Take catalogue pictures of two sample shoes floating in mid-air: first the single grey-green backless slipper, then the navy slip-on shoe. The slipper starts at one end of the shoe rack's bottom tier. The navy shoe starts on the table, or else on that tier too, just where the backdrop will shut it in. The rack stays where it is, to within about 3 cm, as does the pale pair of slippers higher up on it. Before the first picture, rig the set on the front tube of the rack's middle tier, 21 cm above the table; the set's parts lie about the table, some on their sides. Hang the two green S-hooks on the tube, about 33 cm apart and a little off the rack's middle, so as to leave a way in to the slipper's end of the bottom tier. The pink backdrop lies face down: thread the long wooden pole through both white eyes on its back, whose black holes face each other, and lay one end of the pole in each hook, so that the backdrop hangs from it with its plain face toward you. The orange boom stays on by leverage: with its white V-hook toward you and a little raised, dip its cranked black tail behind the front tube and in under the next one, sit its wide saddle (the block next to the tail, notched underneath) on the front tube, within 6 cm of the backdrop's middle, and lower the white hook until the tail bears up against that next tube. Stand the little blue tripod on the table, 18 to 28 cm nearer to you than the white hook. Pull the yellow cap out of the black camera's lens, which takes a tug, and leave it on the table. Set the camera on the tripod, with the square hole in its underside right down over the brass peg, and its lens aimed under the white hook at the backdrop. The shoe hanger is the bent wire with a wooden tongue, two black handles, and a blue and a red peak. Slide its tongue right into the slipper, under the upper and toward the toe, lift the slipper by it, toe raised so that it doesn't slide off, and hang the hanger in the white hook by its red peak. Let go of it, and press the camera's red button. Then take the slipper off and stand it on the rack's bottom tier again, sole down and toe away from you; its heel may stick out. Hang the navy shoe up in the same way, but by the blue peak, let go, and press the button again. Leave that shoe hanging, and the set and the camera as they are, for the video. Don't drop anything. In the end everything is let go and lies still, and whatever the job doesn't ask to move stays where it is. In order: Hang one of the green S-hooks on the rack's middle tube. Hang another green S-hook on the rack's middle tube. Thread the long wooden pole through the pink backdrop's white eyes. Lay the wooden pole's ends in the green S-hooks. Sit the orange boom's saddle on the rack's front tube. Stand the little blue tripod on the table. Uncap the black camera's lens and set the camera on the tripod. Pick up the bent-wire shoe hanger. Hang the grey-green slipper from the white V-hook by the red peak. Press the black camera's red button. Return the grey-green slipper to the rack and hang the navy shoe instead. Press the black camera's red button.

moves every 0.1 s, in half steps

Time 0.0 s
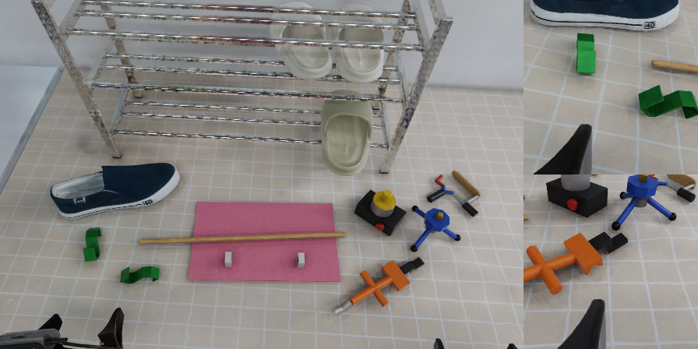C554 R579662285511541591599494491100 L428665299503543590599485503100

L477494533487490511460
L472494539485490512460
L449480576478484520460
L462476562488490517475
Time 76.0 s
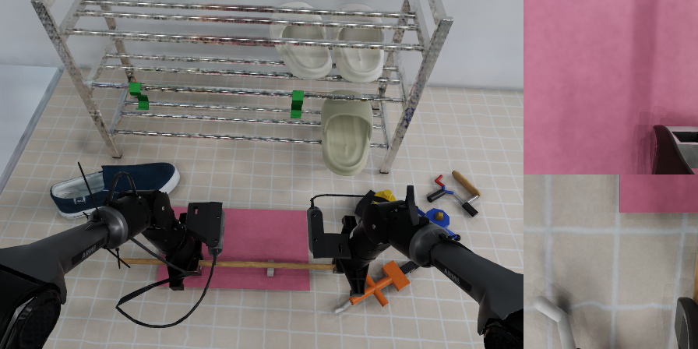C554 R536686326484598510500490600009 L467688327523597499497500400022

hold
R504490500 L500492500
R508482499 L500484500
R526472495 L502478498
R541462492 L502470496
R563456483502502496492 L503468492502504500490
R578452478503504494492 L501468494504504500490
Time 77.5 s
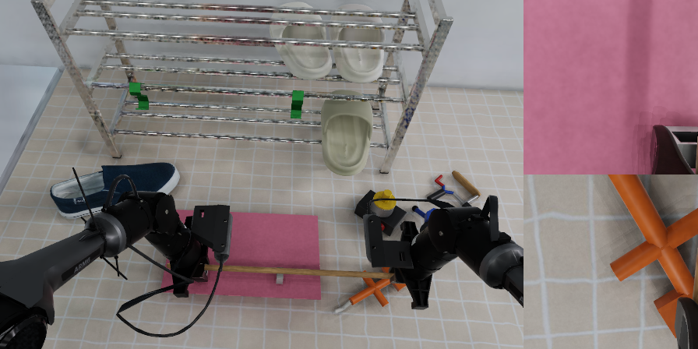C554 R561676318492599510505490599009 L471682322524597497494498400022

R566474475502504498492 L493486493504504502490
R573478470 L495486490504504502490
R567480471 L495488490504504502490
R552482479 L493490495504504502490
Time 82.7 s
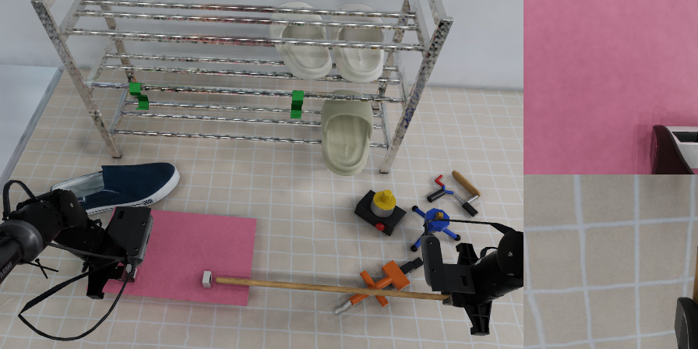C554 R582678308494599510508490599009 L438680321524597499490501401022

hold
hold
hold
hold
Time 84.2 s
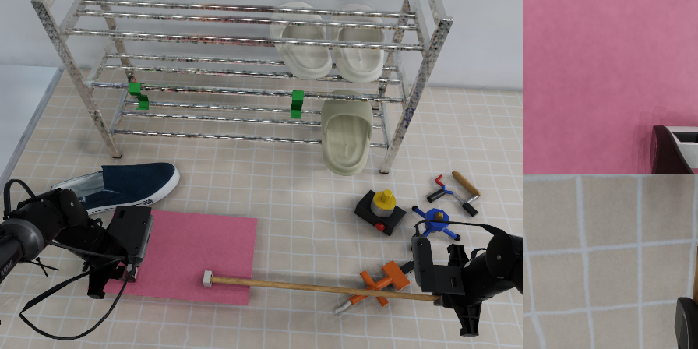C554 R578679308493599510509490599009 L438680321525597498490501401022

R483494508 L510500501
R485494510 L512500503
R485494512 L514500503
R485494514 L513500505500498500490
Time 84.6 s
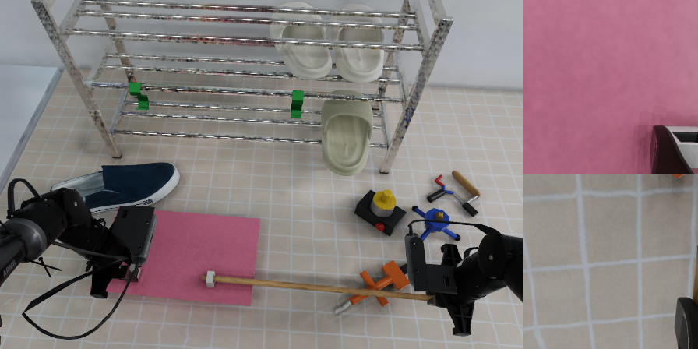C554 R576678308493599510509491599009 L439680321525597498489501401022

R484494516 L513500505
R488494515 L511500505
R488494515502498500492 L512502503
R488494517 L513502505
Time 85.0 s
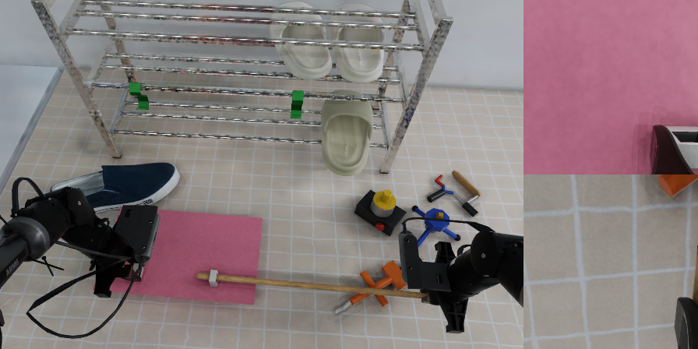C554 R573678310493599510509490599009 L441680321525597497490500401022

R486494518 L515500505502496500490
R484494516 L515500507
R484494516 L515500507
R484494516 L515500507
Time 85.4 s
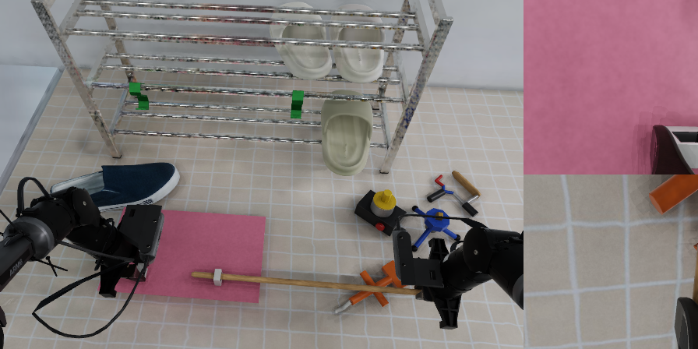C554 R570678311492599510508490599009 L443680321525597498491500400022

R489494513 L511500507
R489494513 L511500507
R487496513 L511500507
R483496514502498498492 L513500507
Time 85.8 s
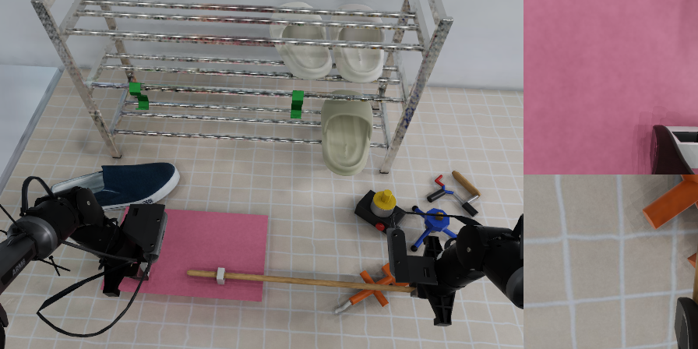C554 R568678312492599510508490599009 L444680322525597498491500400022

R483494514 L515500507
R484494516 L515500507
R486494516 L515500509
R489496513 L511500507
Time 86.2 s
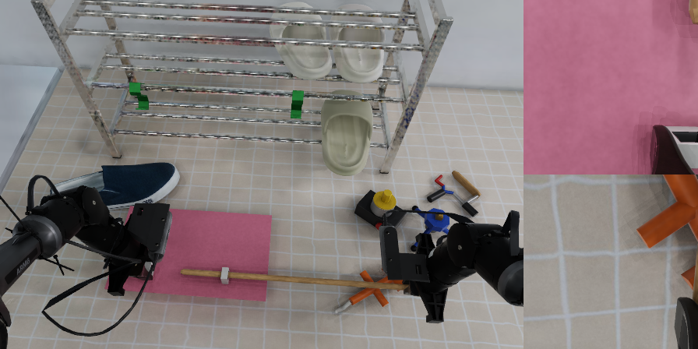C554 R566678313492599510507490599009 L446680322525597498491500400022

R489494513 L511500507
R487494513 L513500507502498502490
R485494514 L515500509
R485494514 L515500507
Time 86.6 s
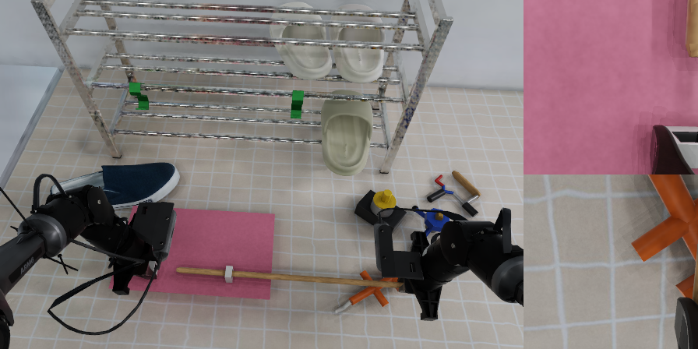C554 R564678314492599511507490599009 L448680322525597498492500400022

R483496514 L513500507
R483496514 L511500507502498500490
R489496511 L509502507
R489494513502498498492 L509500507
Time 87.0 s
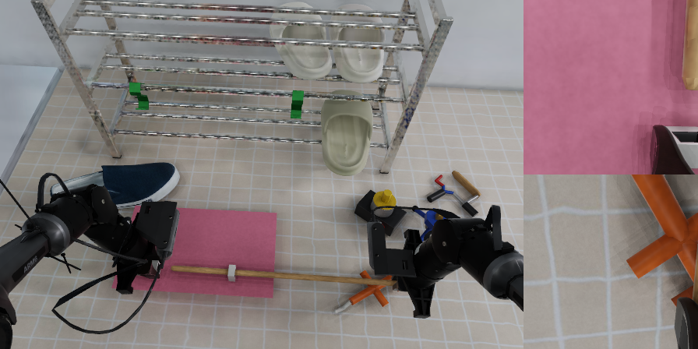C554 R561678315492599510507490599009 L449680323525597497493499400022

R487494513 L513500507
R485494514 L515500507
R483494512 L515500507
R489494511 L511500507
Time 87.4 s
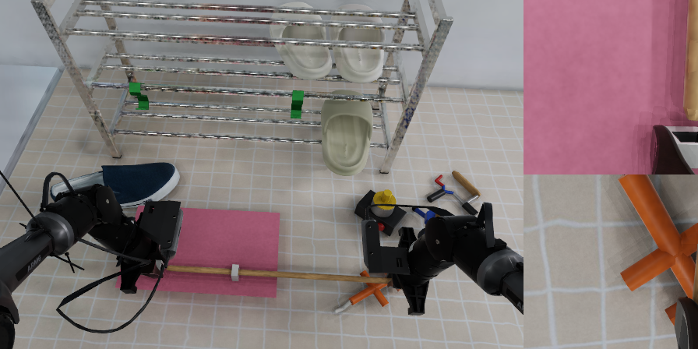C554 R559678317492599511506490599009 L451680323525597497493499400022

R489494511 L511500507
R487494511 L513498509
R487494509 L513498507
R487494509 L515500507504498502490
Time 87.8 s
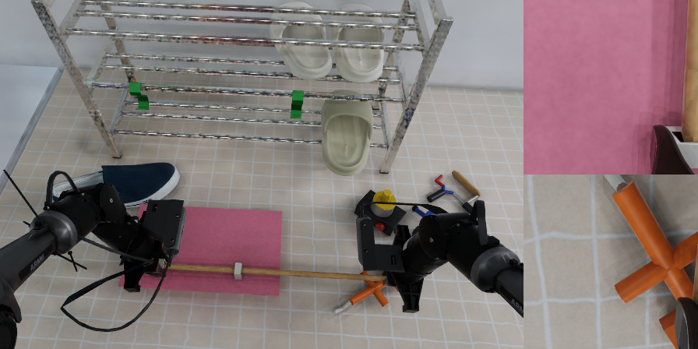C554 R557678318492599511506489599009 L452680324525597498493499400022

R485496510 L515500507
R483496512 L517500506
R481496510500498500492 L517500506
R485494510 L515498507
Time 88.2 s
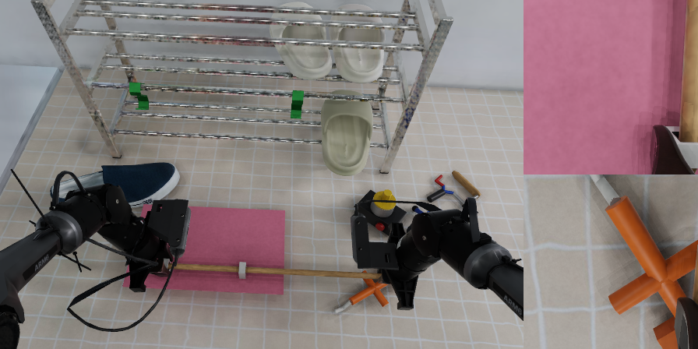C554 R555678319493599511505489599009 L454680324525597498494499400022

R483494510 L515498509
R481494510 L517498508502498500490
R479494510 L517498508
R481494510 L519498508
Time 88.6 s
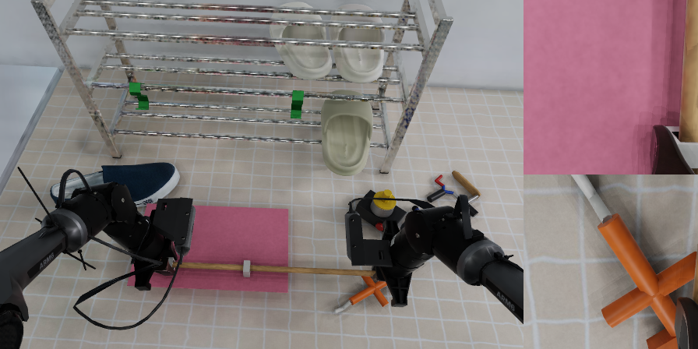C554 R552678320492599512505489599009 L456680325525597498495499400022

R481494512 L519498508
R481494512 L519498508
R485494510 L515500507
R487496507500498498492 L515498507
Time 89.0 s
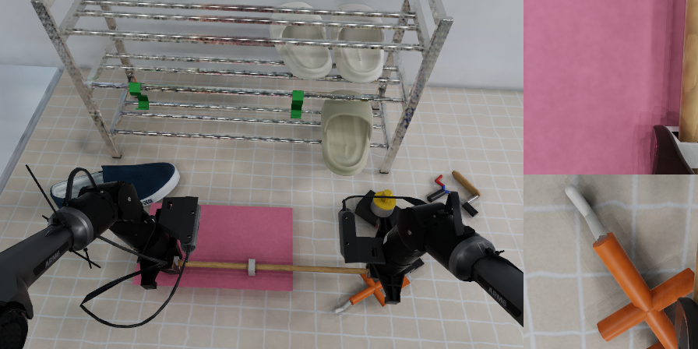C554 R550678321492599511505489599010 L458680325525597498495499400022

R485494510 L517498506
R483494510 L519498506
R481494510 L519498508504498502490
R481494510 L519498508
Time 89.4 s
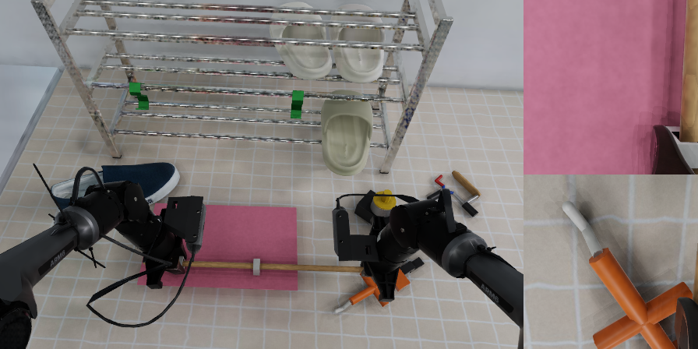C554 R548678322492599511504490599010 L460680325525597497495498400022

R481494512 L517498508
R487494509 L513498507
R489494509 L513498509
R487494509 L513498509
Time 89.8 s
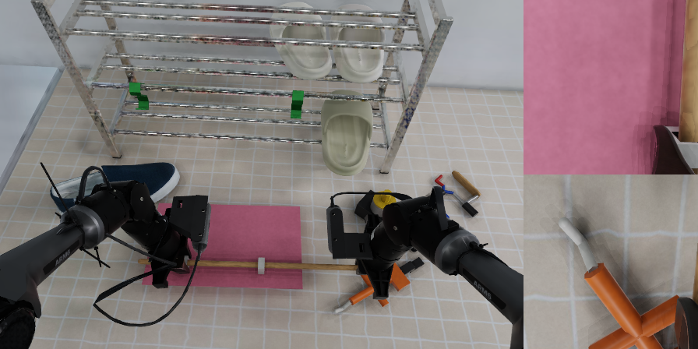C554 R545678323492599510503490599010 L463680325525597497496498400022

R483494512 L515500509
R483494512502500498492 L517500508
R483494512 L517498508504500502490
R483494512 L517498508
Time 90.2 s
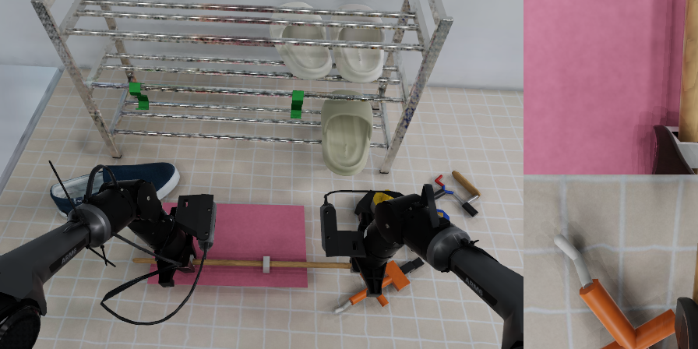C554 R543678324492599510503490599010 L465680326525597497497498400022

R487494509 L511498509
R489498507 L509502507
R489502507 L507506507
R487506507 L507510507
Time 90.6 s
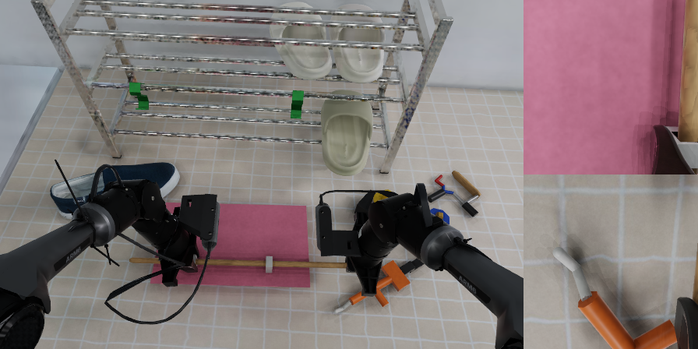C554 R541679324492599510503490599010 L466681326525597497497498400022

R485508510 L507512507
R485508512502498500492 L507512507506498499490
R485508512 L507512505
R485508510 L506514503
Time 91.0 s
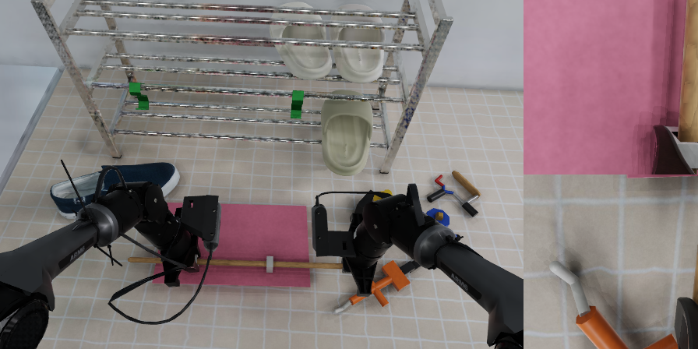C554 R539681325492599509503491600010 L467683327525597498497499400022

R485510508 L506516501
R485512508 L506516501
R486512505 L504518502
R486512505 L504518502
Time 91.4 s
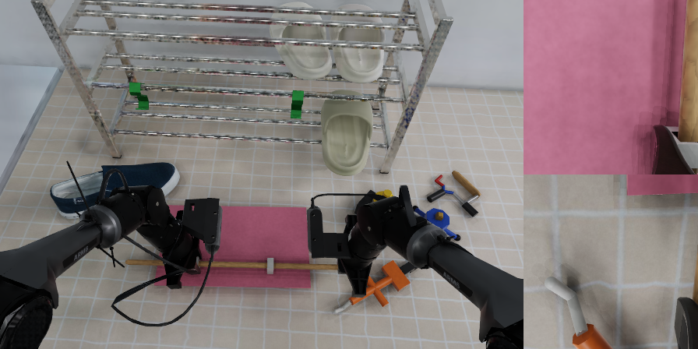C554 R538683325492599510503491600010 L467685327525597498498499400022

R488510505 L504514502
R492512503 L504516502
R494514503 L504518502
R496512502 L504518502
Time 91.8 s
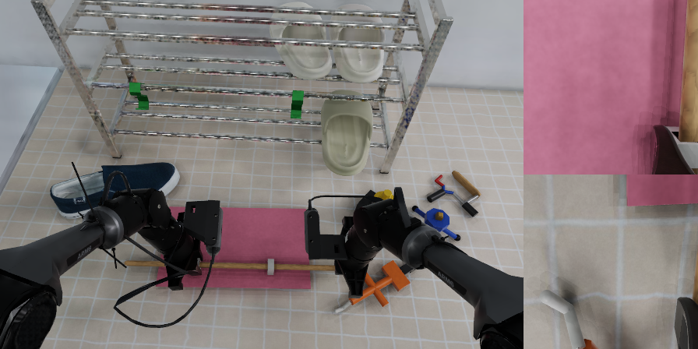C554 R537685326492599510503490599010 L467687327525597498498499400022

R496508500 L502512500
R496504500 L502506500
L502504500
L502504500
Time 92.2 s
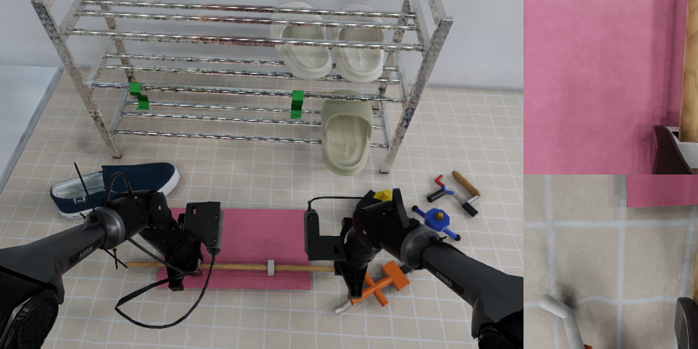C554 R537686325492599510503490599010 L467688327525597499498499400022

L502504500
hold
hold
hold
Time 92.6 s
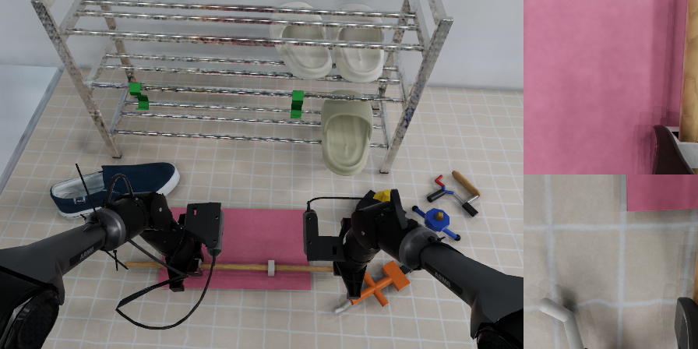C554 R536686325492599510503490599010 L467689327525597500497500400022

hold
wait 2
L500500498500500502515
L500500498500500502515
L500500500498500500512
